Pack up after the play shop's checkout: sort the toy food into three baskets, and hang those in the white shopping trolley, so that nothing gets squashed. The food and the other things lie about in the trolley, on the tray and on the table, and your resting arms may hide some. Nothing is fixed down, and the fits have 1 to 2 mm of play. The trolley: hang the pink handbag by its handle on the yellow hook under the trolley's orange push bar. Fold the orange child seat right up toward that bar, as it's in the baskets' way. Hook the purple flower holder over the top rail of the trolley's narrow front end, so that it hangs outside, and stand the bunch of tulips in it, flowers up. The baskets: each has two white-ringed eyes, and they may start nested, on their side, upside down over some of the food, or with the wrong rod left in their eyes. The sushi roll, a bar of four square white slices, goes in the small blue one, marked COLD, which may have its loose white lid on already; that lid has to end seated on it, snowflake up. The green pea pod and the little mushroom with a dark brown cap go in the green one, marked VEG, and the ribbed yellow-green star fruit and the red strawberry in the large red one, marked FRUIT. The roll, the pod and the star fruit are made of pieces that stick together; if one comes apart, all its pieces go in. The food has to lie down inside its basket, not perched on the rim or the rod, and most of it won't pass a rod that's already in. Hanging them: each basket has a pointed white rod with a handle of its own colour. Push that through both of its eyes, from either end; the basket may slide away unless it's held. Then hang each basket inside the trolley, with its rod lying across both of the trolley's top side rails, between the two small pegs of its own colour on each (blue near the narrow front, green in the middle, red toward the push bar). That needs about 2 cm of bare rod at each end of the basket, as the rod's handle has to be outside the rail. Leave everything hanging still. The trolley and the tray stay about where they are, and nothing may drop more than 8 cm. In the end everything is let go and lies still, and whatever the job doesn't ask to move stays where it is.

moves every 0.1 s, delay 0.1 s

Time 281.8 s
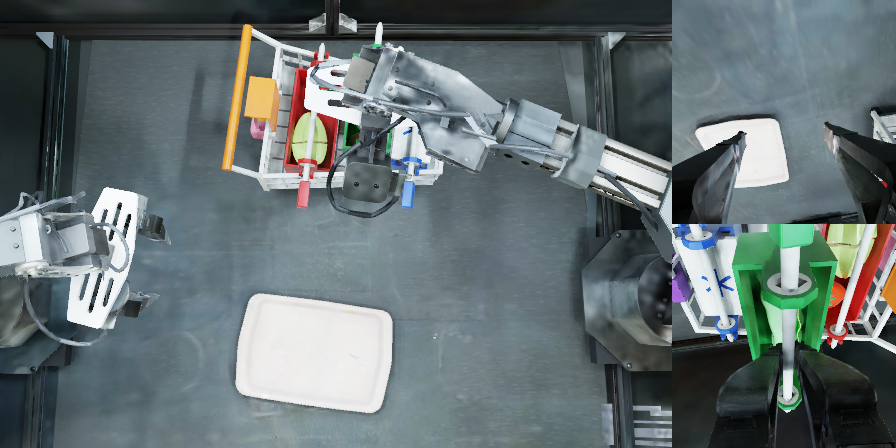C582 R516663311501596526401498512005 L449676259518598497521499598061

R502510498
R502510498
R501510499
R501508499
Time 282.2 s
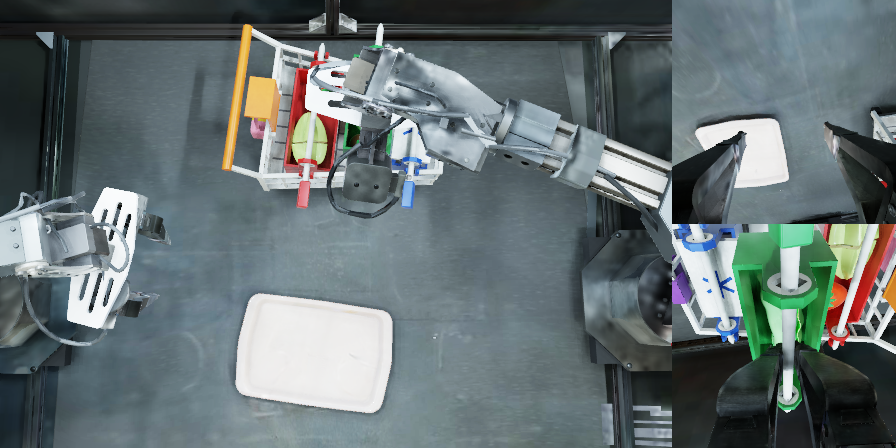C582 R516664311502597526401498512005 L449676259518598497521499598061

R501507500
R500504499
R500502500
hold
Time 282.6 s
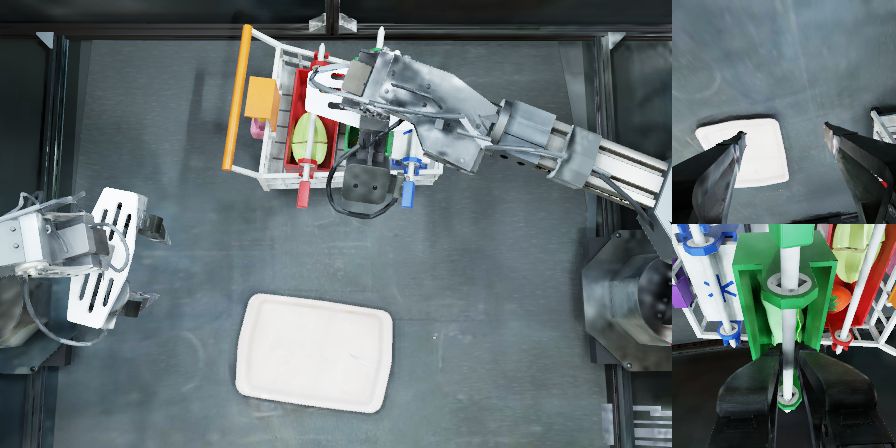C582 R517665311503597526401500513005 L449676259518598497521499598061

hold
hold
R500504499
R499509499499500500496
R499516499
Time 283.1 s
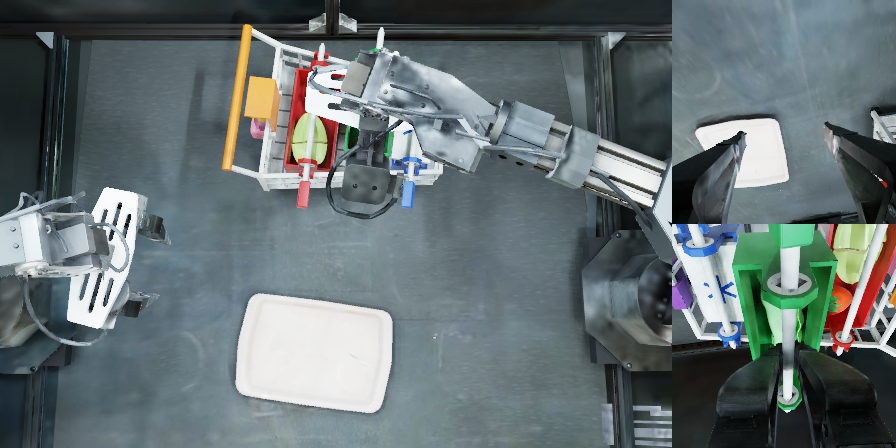C582 R517666311503597526401500513005 L449676259518598497521499598061

R500521500
R500524500
R500527500
R499524499500499500496
